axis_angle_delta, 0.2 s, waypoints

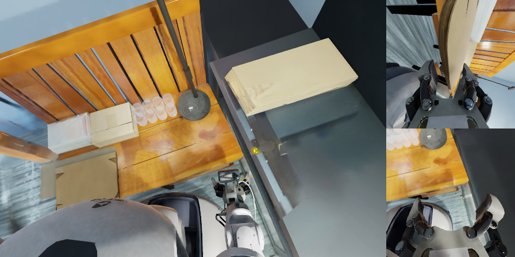R 253 -236 161, 81 14 -57, 15 -99 -2, 126. L 57 443 14, 90 16 -41, 40 13 91, 60. Camera 139 -200 989, 34 13 -93, 6 -99 -12

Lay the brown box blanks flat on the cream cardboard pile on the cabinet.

left position: 1.0 0.9 -0.4; rotation: -0.48 0.07 -0.88 8.5; gripper: 6.1
